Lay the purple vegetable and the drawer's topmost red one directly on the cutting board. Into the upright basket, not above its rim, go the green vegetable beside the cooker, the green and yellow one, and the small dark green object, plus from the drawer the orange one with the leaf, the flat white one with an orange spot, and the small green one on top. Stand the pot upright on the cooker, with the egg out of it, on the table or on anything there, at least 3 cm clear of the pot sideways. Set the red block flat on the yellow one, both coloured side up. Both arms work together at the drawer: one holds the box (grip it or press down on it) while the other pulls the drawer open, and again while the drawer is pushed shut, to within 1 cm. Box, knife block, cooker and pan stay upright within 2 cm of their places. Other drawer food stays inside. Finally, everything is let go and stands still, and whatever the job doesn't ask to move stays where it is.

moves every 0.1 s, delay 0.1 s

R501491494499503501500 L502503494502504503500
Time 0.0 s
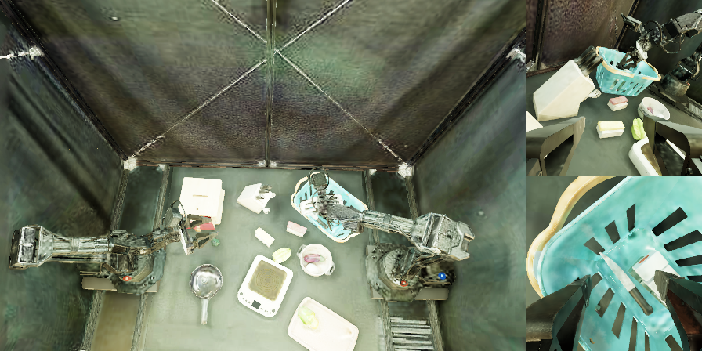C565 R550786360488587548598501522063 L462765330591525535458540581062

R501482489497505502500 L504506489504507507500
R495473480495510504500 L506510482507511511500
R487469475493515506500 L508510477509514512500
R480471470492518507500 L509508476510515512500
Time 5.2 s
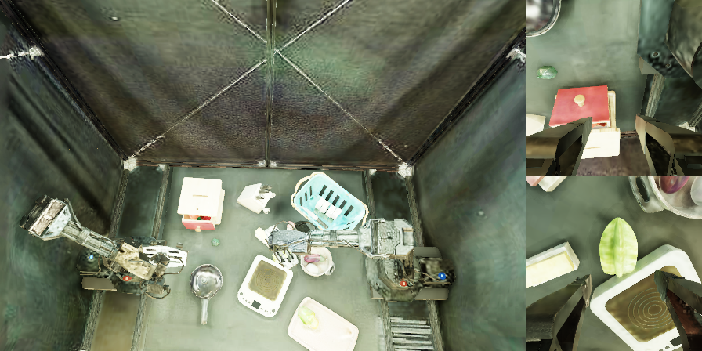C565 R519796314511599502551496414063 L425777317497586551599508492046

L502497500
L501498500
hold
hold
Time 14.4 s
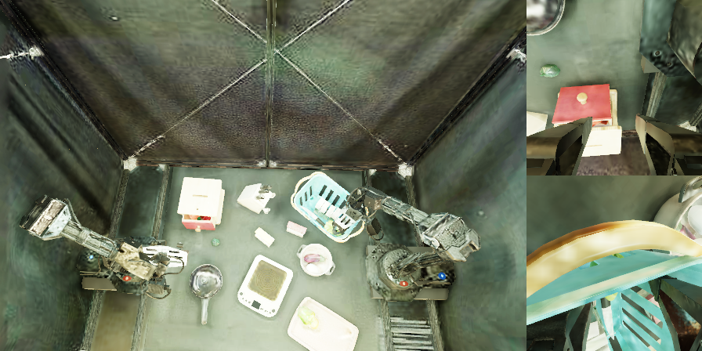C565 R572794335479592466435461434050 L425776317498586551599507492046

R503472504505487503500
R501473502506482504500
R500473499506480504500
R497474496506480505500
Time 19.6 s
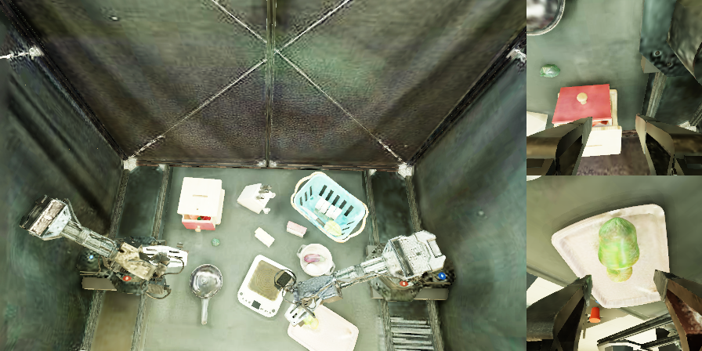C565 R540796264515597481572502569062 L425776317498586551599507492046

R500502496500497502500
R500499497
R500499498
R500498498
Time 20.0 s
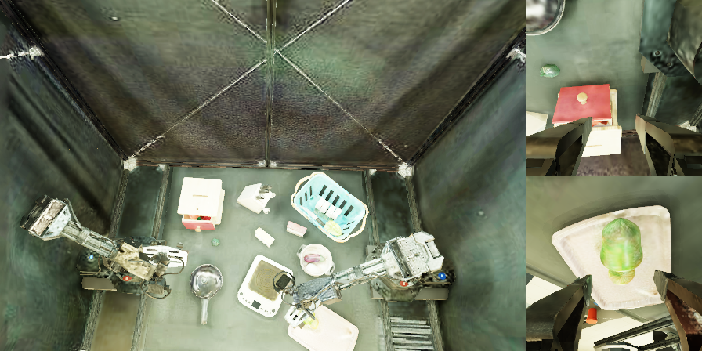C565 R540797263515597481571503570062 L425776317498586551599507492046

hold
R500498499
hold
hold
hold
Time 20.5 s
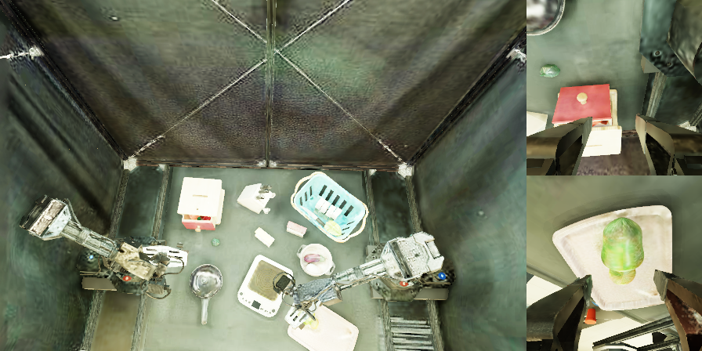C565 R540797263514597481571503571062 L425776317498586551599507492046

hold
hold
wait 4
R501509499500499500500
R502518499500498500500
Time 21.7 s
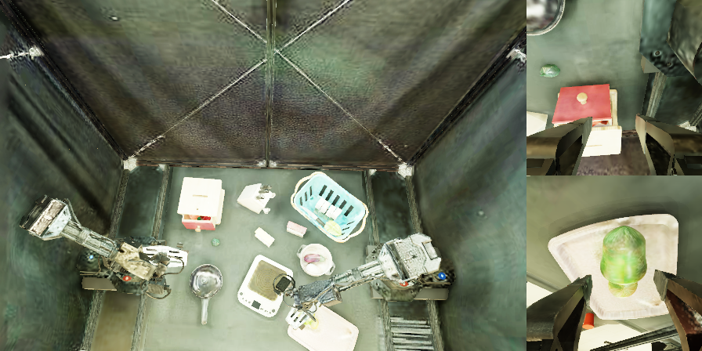C565 R540803262513597481569505572062 L425776317498586551599507492046

R503513497
R504513498
R503514497
R504514497
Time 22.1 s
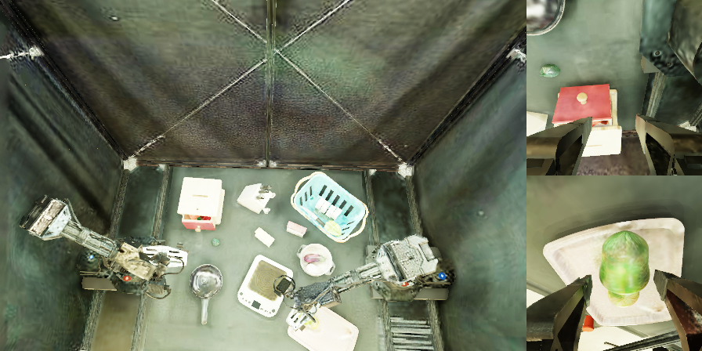C565 R541806262513597481569505572062 L425776317498586551599507492046

R504513497
R504513498
R503511498
R503508499
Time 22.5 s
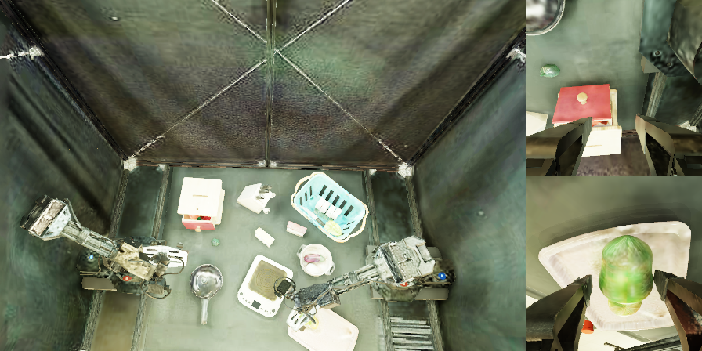C565 R541809261513597481569505572062 L425776317498586551599507492046

R503506499
R503505499
R503505500
R503505500
R502504499500500499460
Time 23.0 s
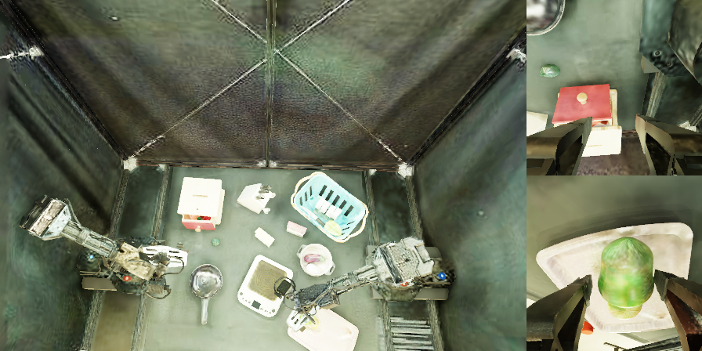C565 R541809261513597481569504572062 L425776317498586551599507492046

R502503499500500499460
R501502500500499500460
R500501500500499500460
R501501500500500499460
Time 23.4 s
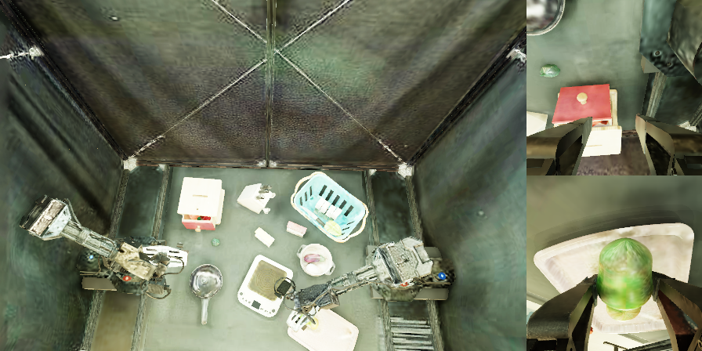C565 R542810261514597481569504572048 L425776317498586551599507492046

R501501500500500499460
hold
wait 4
R499490502
R499478503
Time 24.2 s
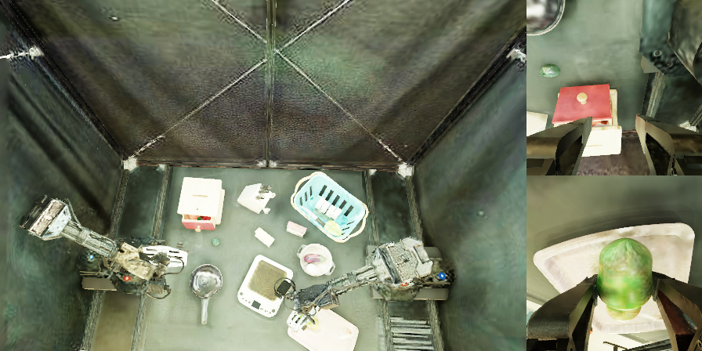C565 R542810261515597481569504572047 L425776317498586551599507492046

R496462511500499504490
R492447517498498509490
R492445532497498511490
R494448544497497511490
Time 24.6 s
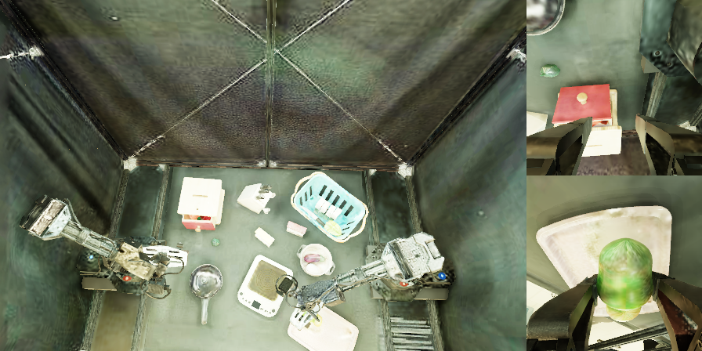C565 R543797265511597481565507576047 L425776317498586551599507492046

R497459547498498509490
R500468545499499508490
R501472541499499507490
R500480527499500505490
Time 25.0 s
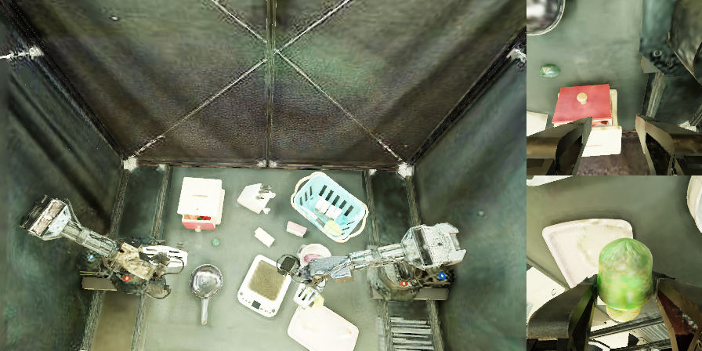C565 R543785280504598479560515578047 L425776317498586551599507492046

R500483529499500505490
R501482533499498506490
R501480541499499507490
R500484529499501506490
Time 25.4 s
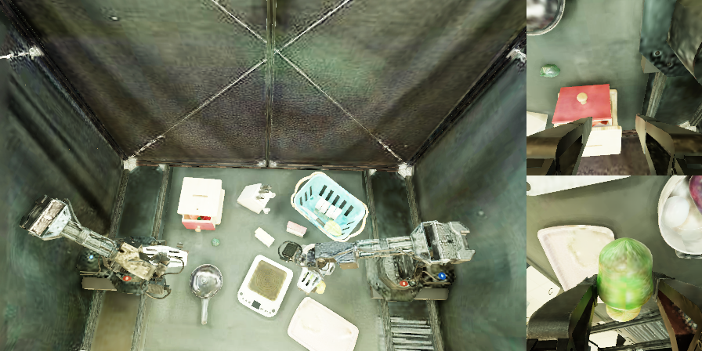C565 R544781290500597478556519580047 L425776317498586551599507492046

R501485529500501505490
R501485534499499506490
R502483542499499507490
R501487531500501505490
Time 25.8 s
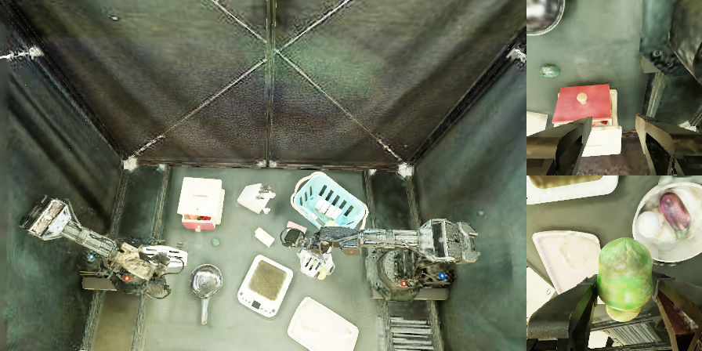C565 R545778301496597476553522582047 L425776317498586551599507492046

R500486530500501506490
R499486534500499507490
R499484544500499508490
R498486533500501507490
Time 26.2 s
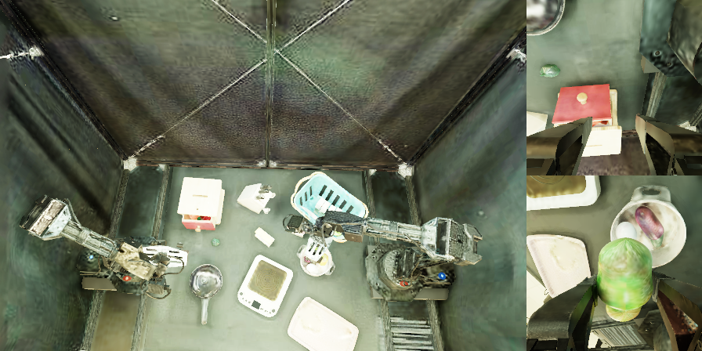C565 R546775312492597475550525583047 L425776317498586551599507492046

R498488532500500507490
R498488537500499508490
R499488545500500508490
R499491533500501505490
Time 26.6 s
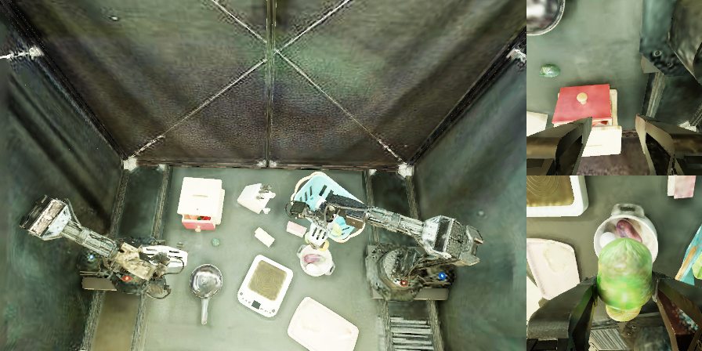C565 R547773323486596474545529584047 L425776317498586551599507492046

R499494533500501505490
R498495536500499507490
R499495546500499508490
R499494534501501506490
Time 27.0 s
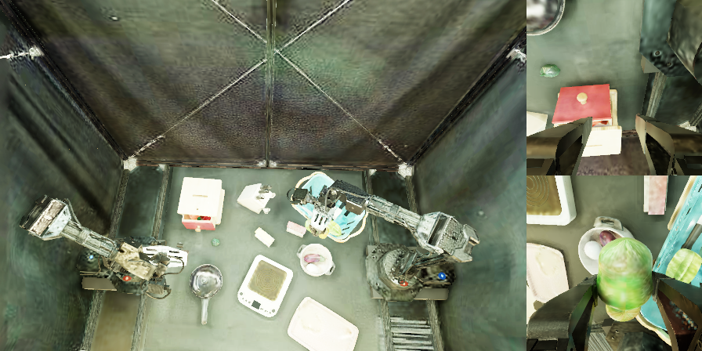C565 R548773334482595473541532585047 L425776317498586551599507492046

R499498534501501505490
R498501536501499507490
R500504545500499508490
R499501534501501506490
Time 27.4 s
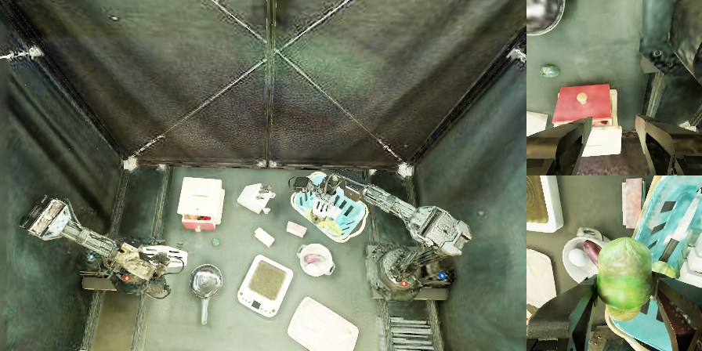C565 R548775345477593472537535586047 L425776317498586551599507492046

R498507530501501506490
R497514530501499507490
R498520536501499507490
R498523530502500507490
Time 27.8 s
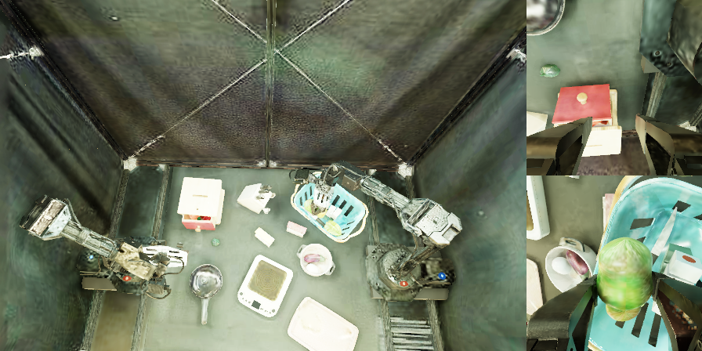C565 R548782353473592471532537587047 L425776317498586551599507492046

R496523521502500507490
R496521513501500506490
R498519509500501505490
R500511507500502503490
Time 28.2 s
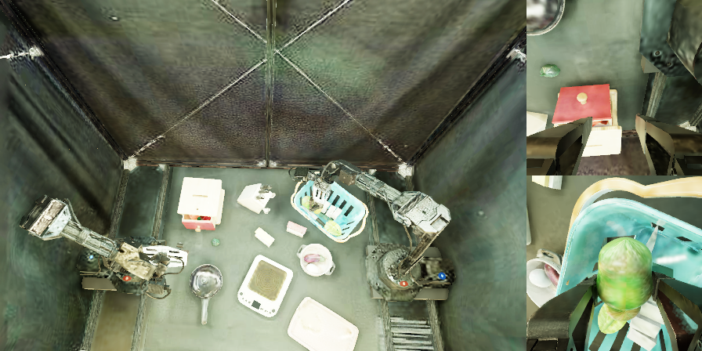C565 R547791358468590471528538588047 L425776317498586551599507492046

R500508505
R499507504
R499507503
R499506503
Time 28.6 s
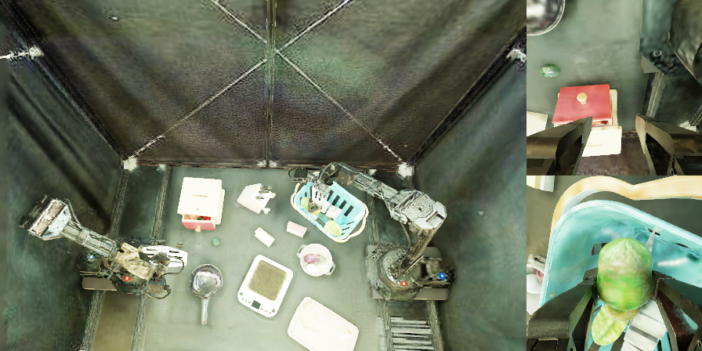C565 R546795358467590471529538588047 L425776317498586551599507492046

R499505503
R498505502
R498505502
R498503501
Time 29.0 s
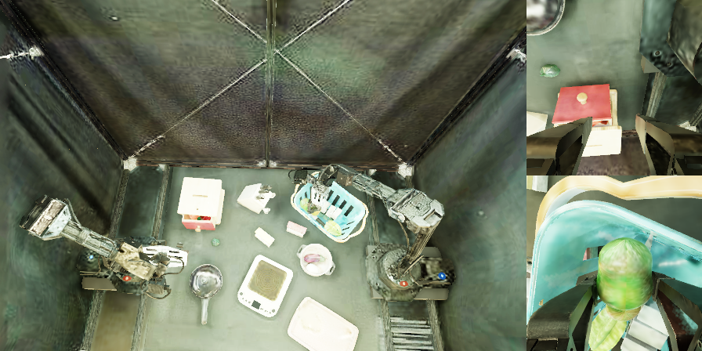C565 R546797358467590472529538588047 L425776317498586551599507492046

hold
R498498501
R499497501
R499497501
R499497501
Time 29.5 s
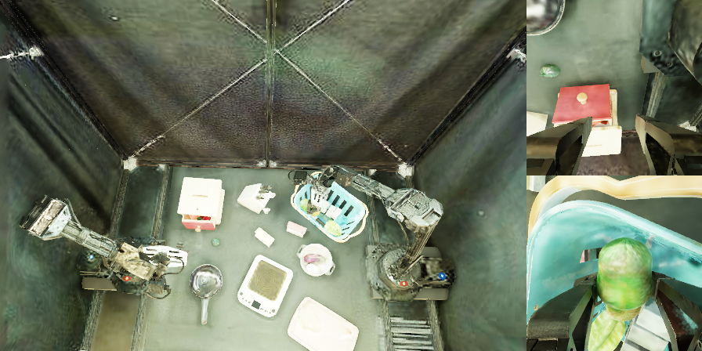C565 R546798358467590472529538588047 L425776317498586551599507492046

R499497501
R500497502501500501514
R499498502501500501511
R500498501501500501509
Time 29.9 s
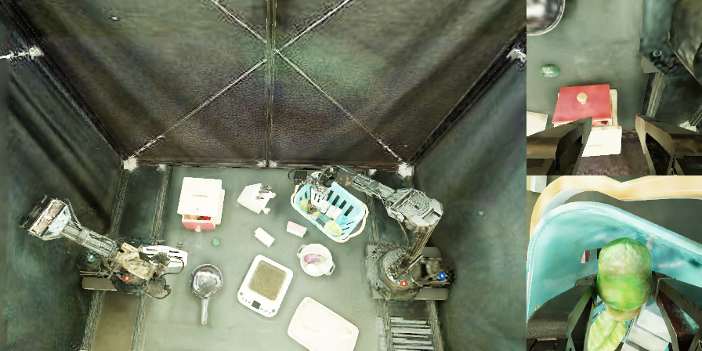C565 R546798358466590472529539588058 L425776317498586551599507492046

R500498501
R500498501
hold
hold
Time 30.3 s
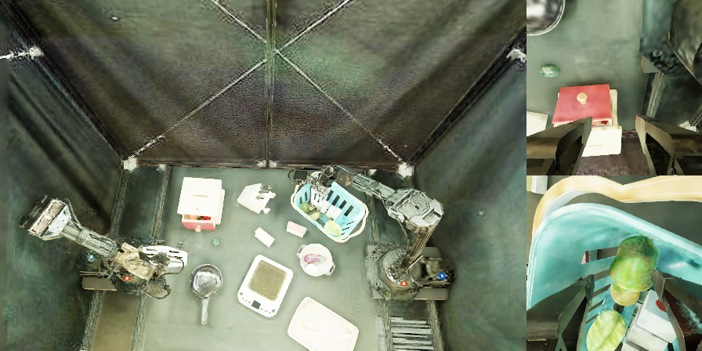C565 R546798358466590472529538588058 L425776317498586551599507492046

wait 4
R503488502
R504474504
R500457504502501500500
R495445505506503500500
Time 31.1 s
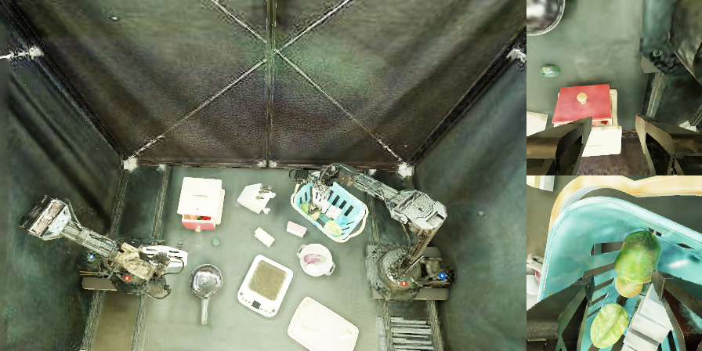C565 R547791358466590472528538588058 L425776317498586551599507492046

R481444498508502501500
R468447490509501501500
R460460484508500501500
R460471484507500500500
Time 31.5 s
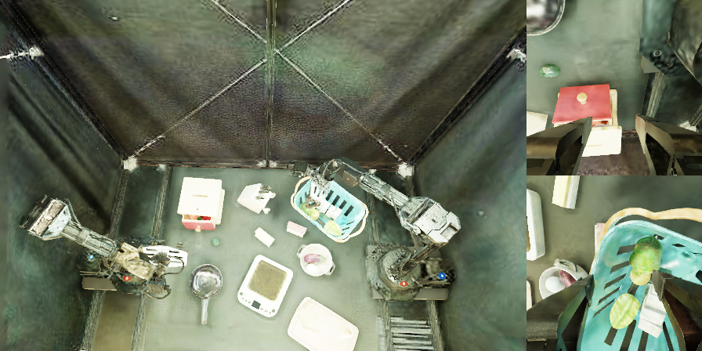C565 R539773355465592482531530590058 L425776317498586551599507492046

R462478486506501500500
R473486492504501501500
R472491491504500501492
R467494490505501500492
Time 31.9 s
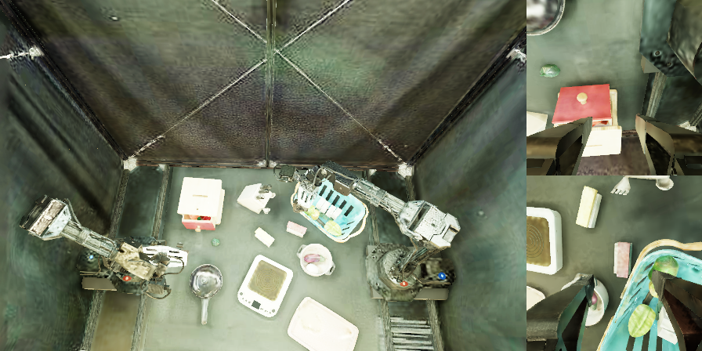C565 R529767351465593487532525591054 L425776317498586551599507492046

R459494485506501500500
R469497488504500500500
R469500490504500500500
R466501491505502500500
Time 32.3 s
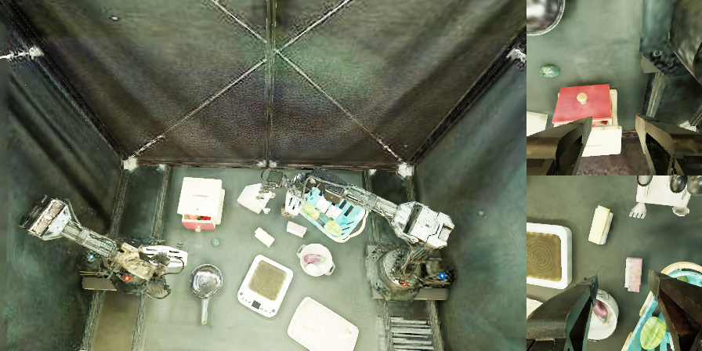C565 R519766346465593492533520592050 L425776317498586551599507492046

R459501486505501500500
R468500489504500501500
R469504489504501501500
R465505489505502501500
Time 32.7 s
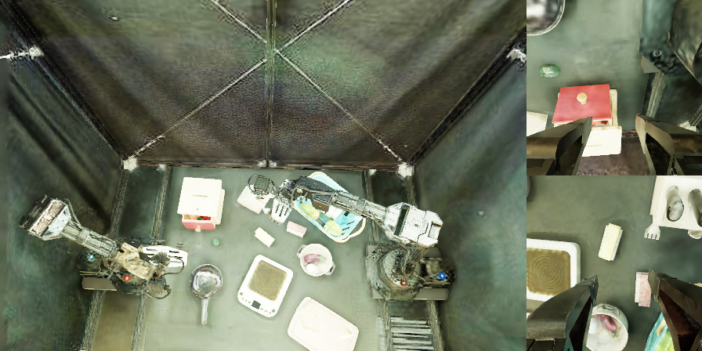C565 R509766342465593497534516593050 L425776317498586551599507492046

R459507485506501500500
R469504488504500500500
R469506488504500501500
R465508489505502501500
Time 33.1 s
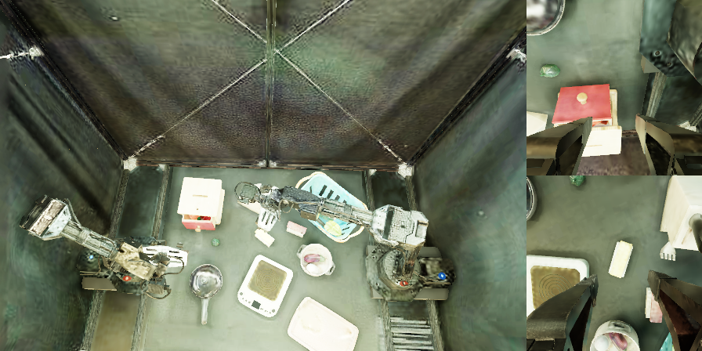C565 R498768337465594502535511593050 L425776317498586551599507492046

R459511487506502501500
R470507488505500501500
R470509489505500501500
R466512490505501501500
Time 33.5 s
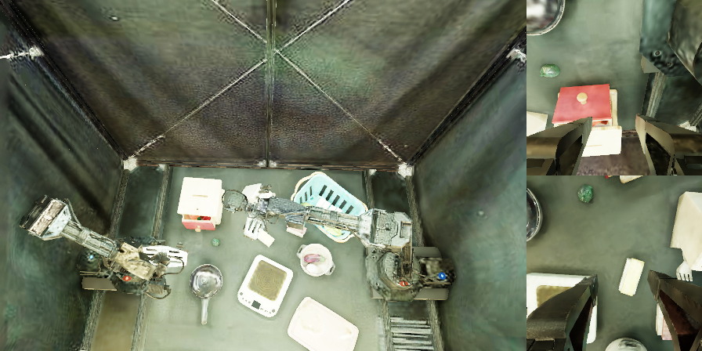C565 R489772334465593507536507593050 L425776317498586551599507492046

R461516487505501501500
R472509489504501501500
R473513490504501501500
R470517490504501501500
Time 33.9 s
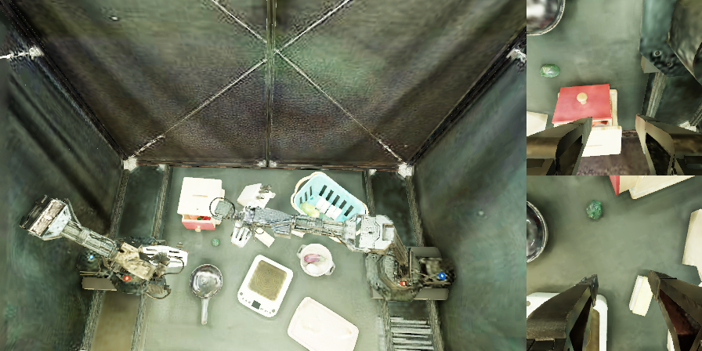C565 R479777330465593512538502593050 L425776317498586551599507492046

R465522489504501501500
R475514490
R477516491
R477520495
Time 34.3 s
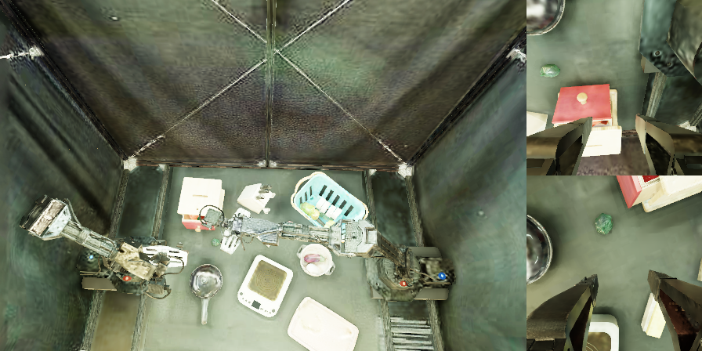C565 R470784327466593515538499593050 L425776317498586551599507492046

R477524496
R479519494
R483515496
R487513497
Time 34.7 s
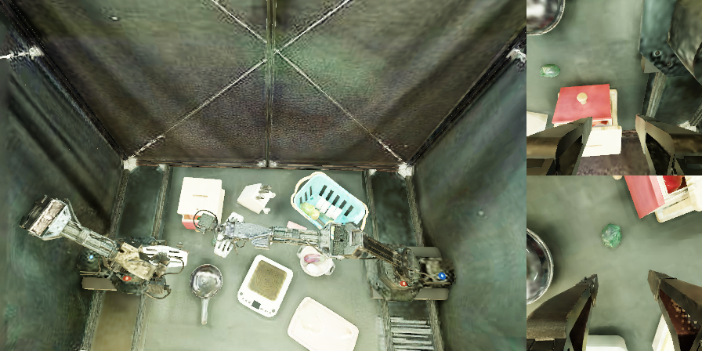C565 R465793326466593515538499592050 L425776317498586551599507492046

R489509498
R490507498
R491505498
R492504498
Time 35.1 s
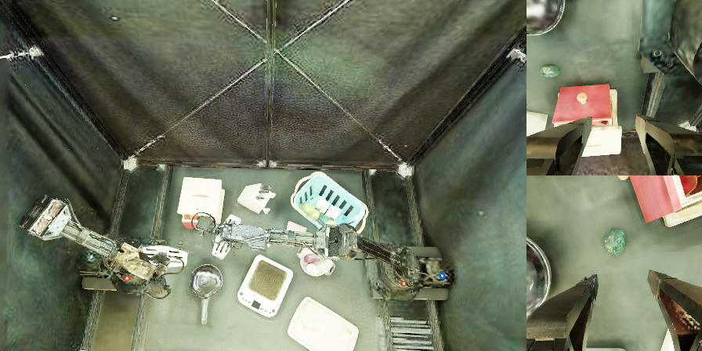C565 R463798326466593515538499592050 L425776317498586551599507492046

R492505498
R492504498
R492503498
R493499498
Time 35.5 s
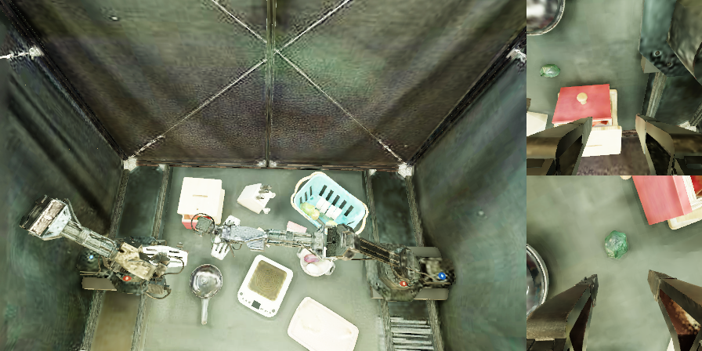C565 R462801326466593515538499592050 L425776317498586551599507492046

R494498497
R494495497
R494495497
R495495497
R495496498
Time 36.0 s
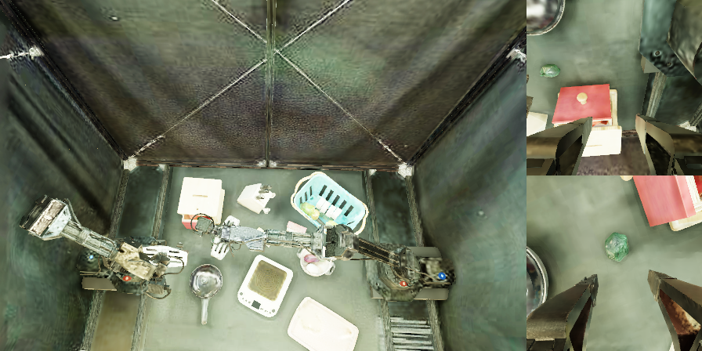C565 R462801326466593515538499592050 L425776317498586551599507492046

R496497498
R497498499
hold
hold
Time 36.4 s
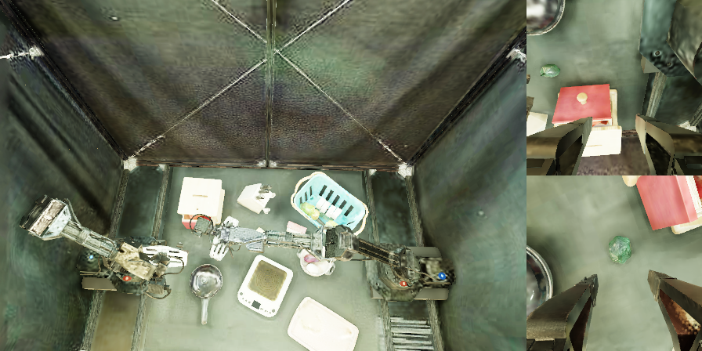C565 R461800326465592516538499592050 L425776317498586551599507492046

hold
hold
R494507502500499502500
R488515504500499503500
R487519506
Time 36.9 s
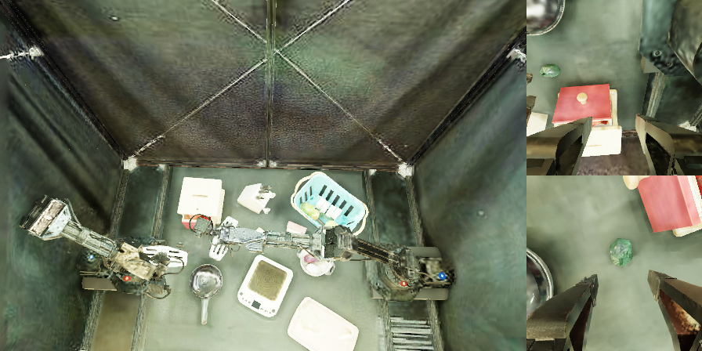C565 R459802326463592516538500592050 L425776317498586551599507492046

R489517506
R491514506
R495508506
R497507506
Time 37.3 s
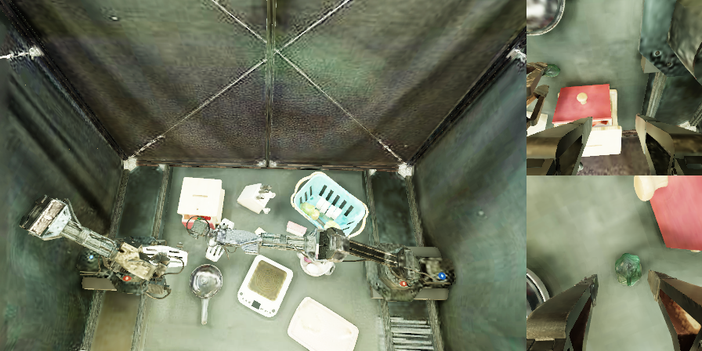C565 R455808326462591515538500593050 L425776317498586551599507492046

R498506506
R498507506
R498506507
R498506507
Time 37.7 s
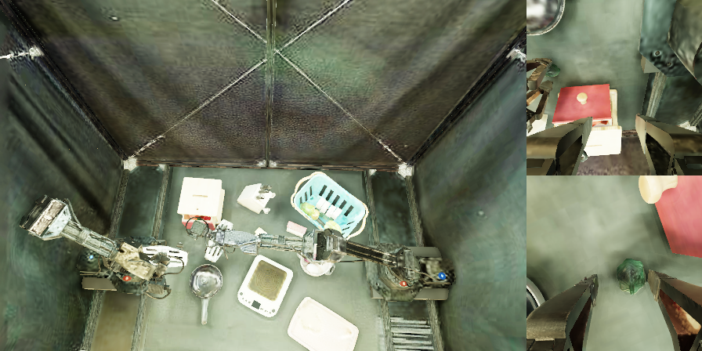C565 R454811326462591515538500593050 L425776317498586551599507492046

R497505508
R498503508
R500501506
R501499506
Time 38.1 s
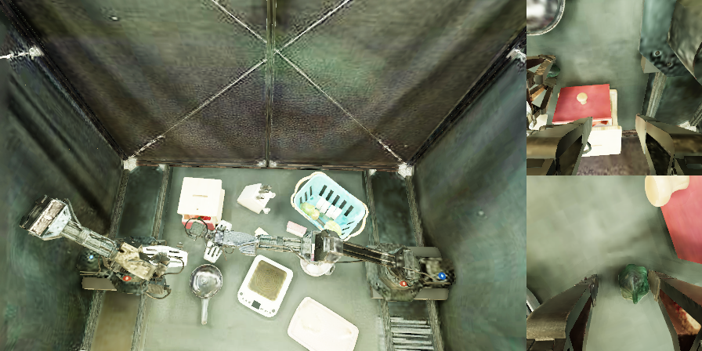C565 R453813326462591515538500593050 L425776317498586551599507492046

R501499507
R501498507
R502499506
R502499507
R501498506500500500460
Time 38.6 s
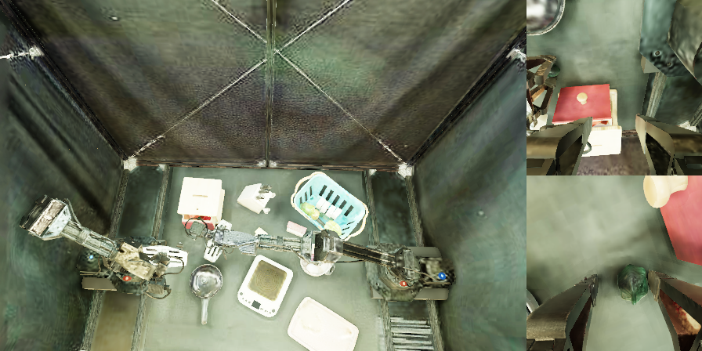C565 R453813327462591515538500593050 L425776317498586551599507492046

R501500503500500500460
R501499501500500500464
R500499499500500500473
R501499498500500500473
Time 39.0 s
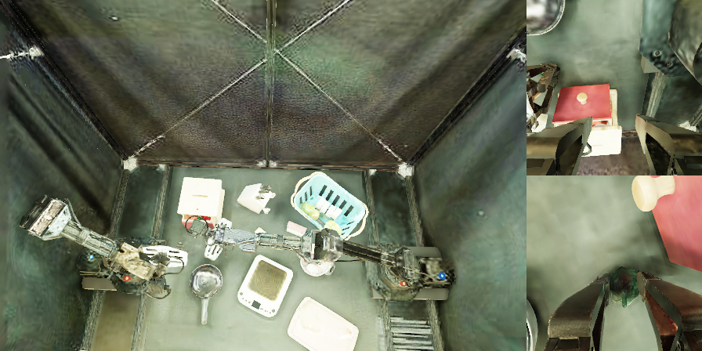C565 R453813328462591515538500593028 L425776317498586551599507492046

R500498499500500500473
hold
hold
R499499498
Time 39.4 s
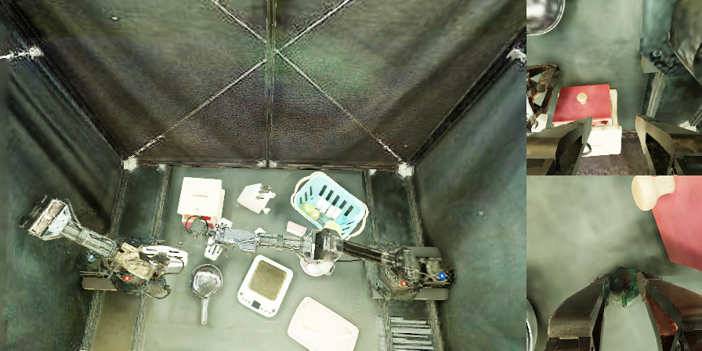C565 R453813328462591515538500593028 L425776317498586551599507492046

hold
hold
hold
hold
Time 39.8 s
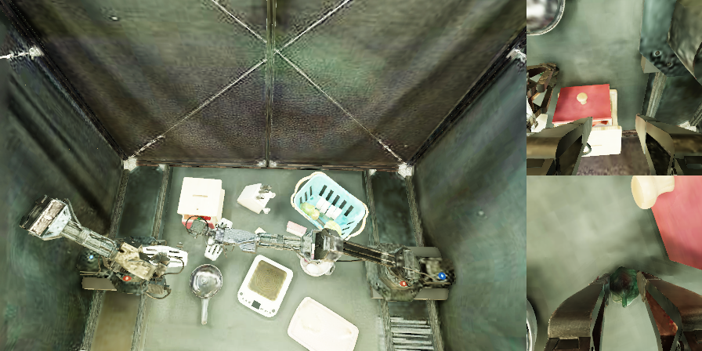C565 R454813328462591515538500593028 L425776317498586551599507492046

hold
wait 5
R503490499
R506478498
R518461500
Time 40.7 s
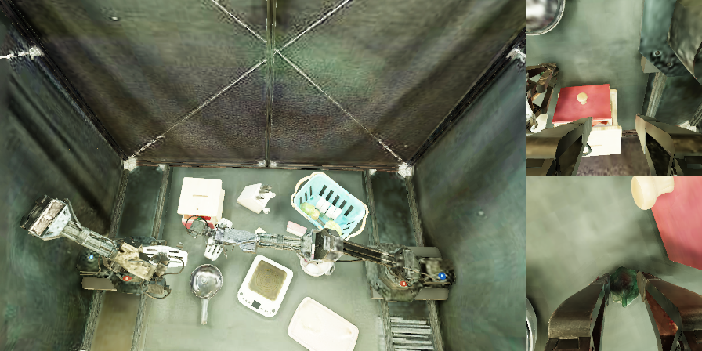C565 R454812328463592515538500593028 L425776317498586551599507492046

R528447502
R540445505
R550450508
R550460511501497499490
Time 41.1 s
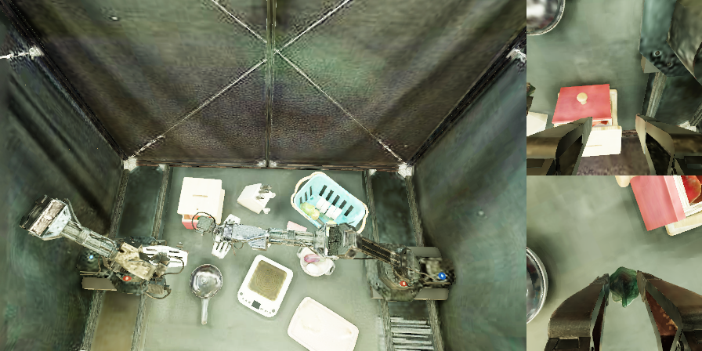C565 R466796328462591515537500593028 L425776317498586551599507492046

R545469511501494497490
R542477510500493496490
R530485506500495497490
R530485506500494496490
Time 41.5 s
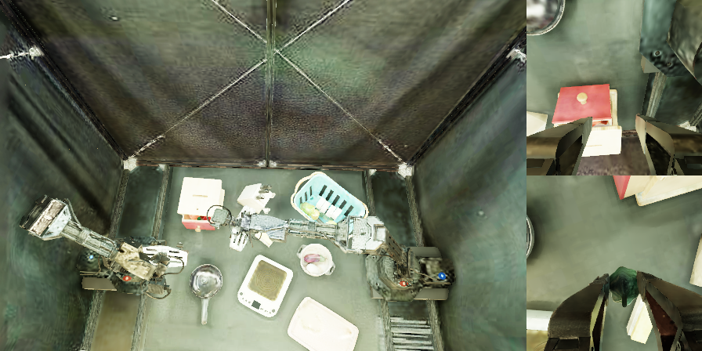C565 R479786332463592513530498596028 L425776317498586551599507492046

R535485505500491495490
R541483507500490494490
R532487506500494496490
R533489506500494496490
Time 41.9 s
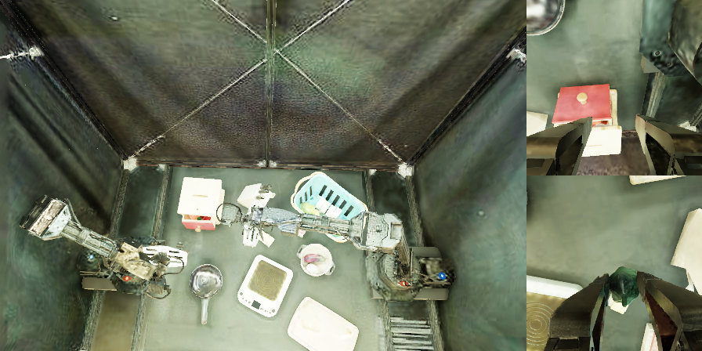C565 R488781333466594511519496598028 L425776317498586551599507492046

R538490505500491495490
R543488507499490494490
R533492507499493495490
R534494506499493495490
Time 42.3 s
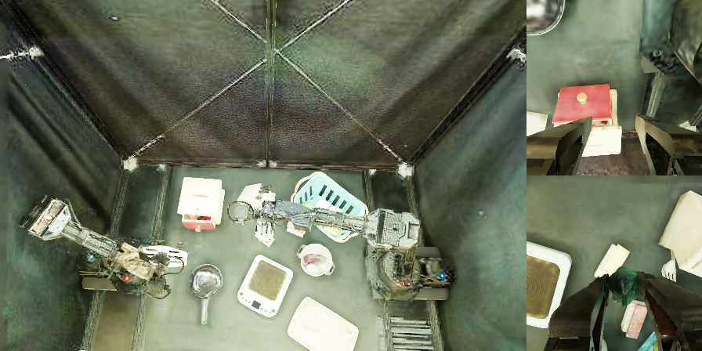C565 R500776335470595507507494600028 L425776317498586551599507492046

R538494504499491495490
R543492506499490494490
R534496505498494495490
R535500505498493495490
